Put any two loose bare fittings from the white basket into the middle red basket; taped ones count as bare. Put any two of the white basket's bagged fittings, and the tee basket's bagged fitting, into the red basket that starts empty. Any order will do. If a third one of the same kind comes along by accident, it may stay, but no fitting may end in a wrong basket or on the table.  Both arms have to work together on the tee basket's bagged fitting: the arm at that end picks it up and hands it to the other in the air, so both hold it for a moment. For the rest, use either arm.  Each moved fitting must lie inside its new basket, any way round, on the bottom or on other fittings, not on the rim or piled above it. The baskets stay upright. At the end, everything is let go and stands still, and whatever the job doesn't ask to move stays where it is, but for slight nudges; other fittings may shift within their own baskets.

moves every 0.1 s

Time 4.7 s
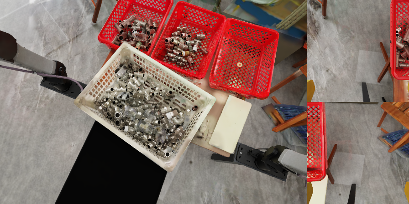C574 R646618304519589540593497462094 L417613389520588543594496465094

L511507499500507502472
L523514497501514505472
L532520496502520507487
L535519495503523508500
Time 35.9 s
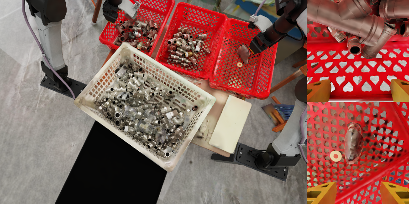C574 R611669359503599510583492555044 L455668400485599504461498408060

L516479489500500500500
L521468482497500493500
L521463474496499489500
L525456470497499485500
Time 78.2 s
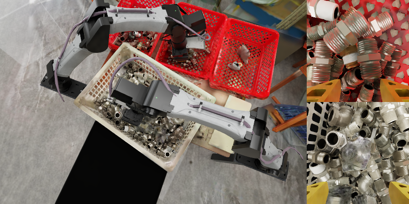C574 R479664291468594514537499593061 L531679356528596506500507400039

R499511503501498497500
R499511503501498497500
R500510502
R501506502
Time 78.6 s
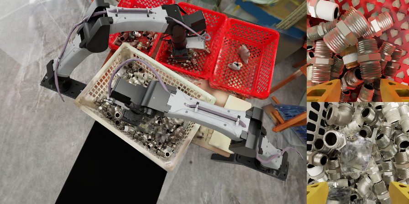C574 R478666291469594513535498594061 L531679356528596506500507400039

R501502501
hold
hold
hold
hold
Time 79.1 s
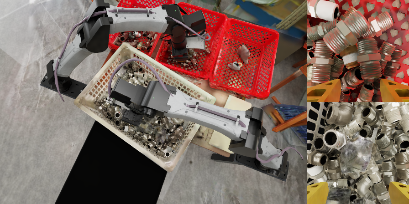C574 R478667291469594513535498594061 L531679356528596506500507400039

hold
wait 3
R496511501494504501500 L498484500
R492523502488507502500 L496469499
R491523500487507502500 L497467499
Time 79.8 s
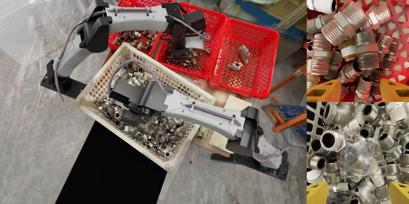C574 R478671291471595510537502593061 L529677355525597505500506400039

R491523500488506503500 L495459501501500496540
R489517499491505504500 L485454501501500497540
R490510498493504505500 L485452501501500496534
R491516497494503502500 L477452502502500495515
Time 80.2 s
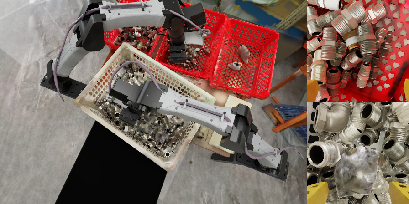C574 R475677291468595506540508591061 L526669355525597506499506400090

R492521497495502501500 L468460502501500496507
R494519497496502500500 L461467501
R496510497496502501500 L461468502501500497500
R497504497497501501500 L461468501500501497500
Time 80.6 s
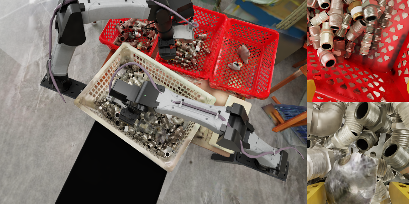C574 R474681292469595505542509590061 L514663356525597506500507400093

R497503496497501502500 L462469501500501496500
R497503496497501502460 L462470500500501496500
R498503496497501501460 L461471500500501496500
R502505495497501499460 L461472499500501496500
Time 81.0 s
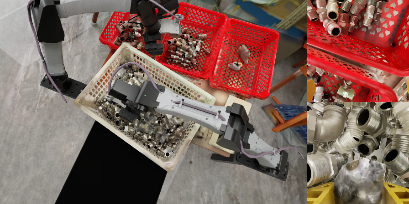C574 R473681293467594505542510590042 L501657357525596507501507400093

R502505495497500499460 L461472499500501497500
R502504496497500499460 L461474498500501497500
R502504496 L460476497
R504496496 L471482496
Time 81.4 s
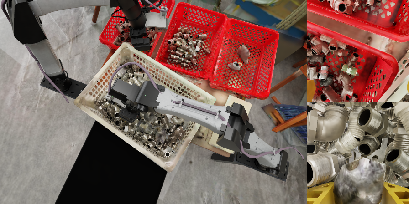C574 R472681292466594504543512590042 L490650359527596508501508400093

R505488497 L484488496
R506478498500499500490 L492494495
R504469500501500503490 L493496495
R502464503503500505490 L494495496
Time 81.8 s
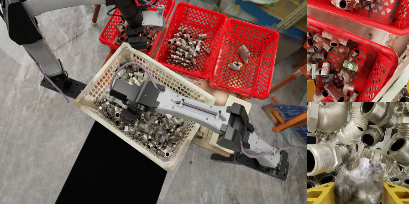C574 R475681290469595500543513589042 L489649358528596507500508400093

R503459504504500506490 L494495496
R502455505504500507490 L494494496
R501451506505500508490 L496494498
R498450506506500510490 L498497499
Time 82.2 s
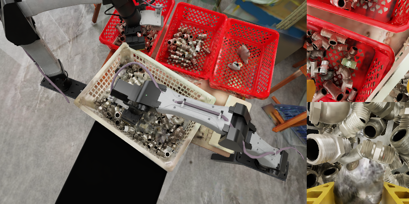C574 R476680289470595499543514589042 L487648358529596507500507400093

R498449507506500510490
R498451507506500510490
R497452507506500509490
R498453507506500509490
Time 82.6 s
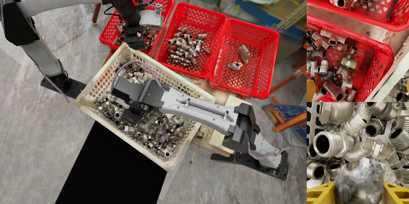C574 R477676289469595500542514589042 L487648358529596506500507400093

R497456508506500509490
R497456508506500509490
R497458507506500508490
R497460507506500508490
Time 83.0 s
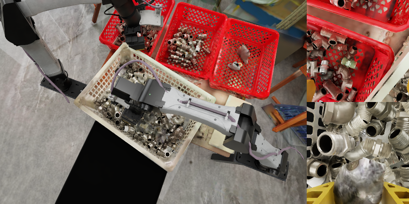C574 R477675289468595500542514589042 L487648358529596506500507400093

R497460507506500508490
R497461508506500508490
R497464507505500507490
R498473507504500505490
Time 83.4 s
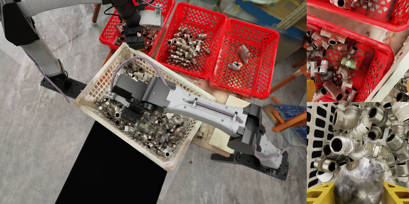C574 R476668289463593502541515590042 L487648358529596506500507400093

R498485506503500503490
R499495505
R499498503
R499499502
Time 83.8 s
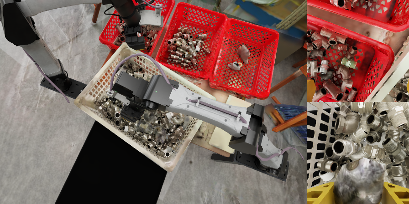C574 R476665290462592503541514590042 L487648358529596506500507400093

R499499502
hold
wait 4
R512498504500501499490
R525494508500502498490
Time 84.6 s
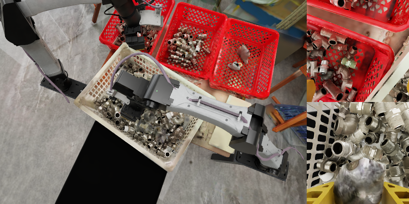C574 R477665291462592504542514590042 L487648358529596506500507400093

R537490512500502497490
R540487514501502497490
R540488513501502497490
R540493511500501496490
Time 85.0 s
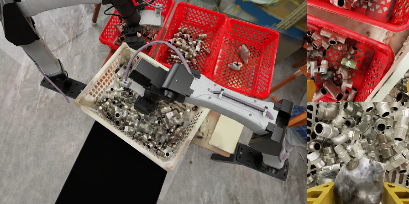C574 R489658297463593506545512588042 L487648358529596506500507400093

R541496510499501495490
R542498509499501494490
R543498509499501494490
R542498508499501494490
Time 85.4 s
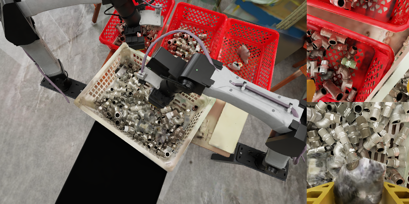C574 R502654301467594507548510587042 L487648358529596506500507400093

R543500509499501494490
R543502509499501494490
R544504509499501494490
R544505509499501494490
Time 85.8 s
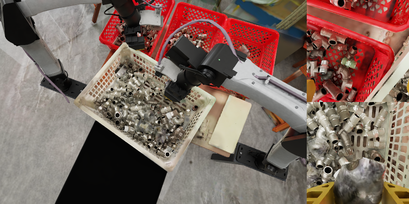C574 R516651306471595509551508585042 L487648358529596506500507400093

R544506508499500494490
R544507508498500494490
R543509508498500494490
R543510508498500494490
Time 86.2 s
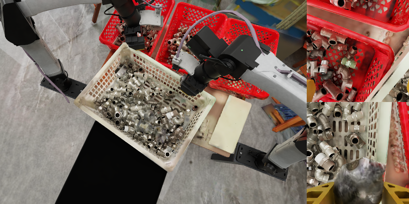C574 R530650311474596510554505584042 L487648358529596506500507400093

R543511507498500494490
R543511507498500494490
R543511507498500494490
R543511507497500494490
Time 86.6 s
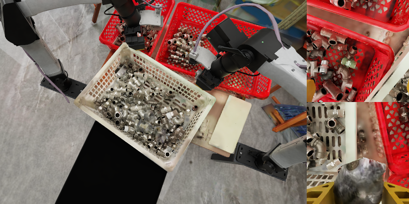C574 R544650316478597512557503582042 L487648358529596506500507400093

R543511507497499494490
R542511507497499494490
R542511506497499494490
R542511506497499495490
